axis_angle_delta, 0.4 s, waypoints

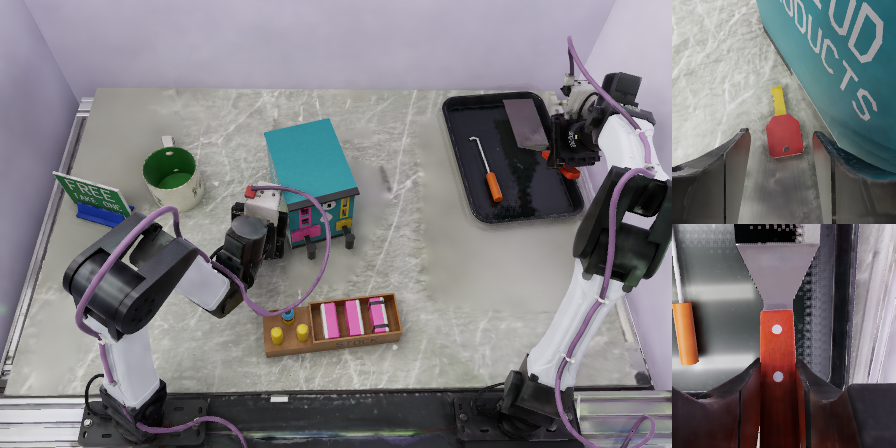R 477 -455 96, 53 6 -84, 9 -100 -2, 23. L 368 125 35, 90 -20 -38, -21 -98 0, 46. Camera -174 22 975, 50 -3 -87, -2 -100 3

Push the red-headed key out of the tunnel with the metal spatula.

right position: 0.3 -0.4 -2.9; rotation: 0.95 -0.03 0.32 1.2; gripper: 0.0
left position: 1.0 -0.2 -1.9; rotation: -0.25 -0.95 -0.21 1.1
